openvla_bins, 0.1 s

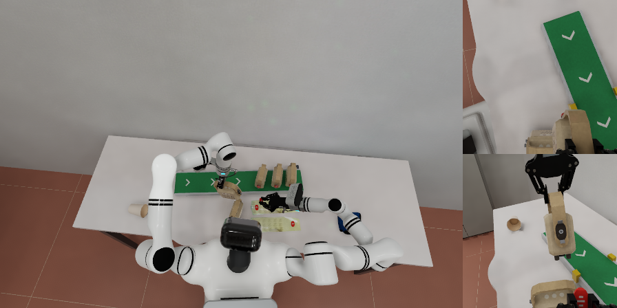R 141 211 1209, -78 4 63, 40 -74 54, 17. L -39 129 1184, -6 46 88, 33 -83 46, 22. Camera 1398, -2 -49 -87

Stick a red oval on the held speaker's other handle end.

124 126 127 133 124 128 41 128 128 128 128 128 128 0
